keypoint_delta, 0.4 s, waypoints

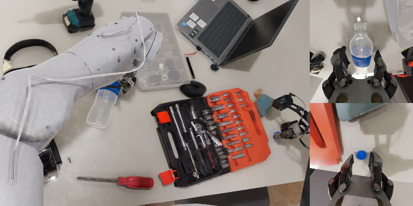R 795 778 271, 0 100 0, 88 0 47, 46. L 164 769 359, 0 100 0, 97 0 -26, 77. Camera 797, 34 87 36, 93 -37 0

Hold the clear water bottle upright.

R499506501504499502495499497 L499509500495501500505501498
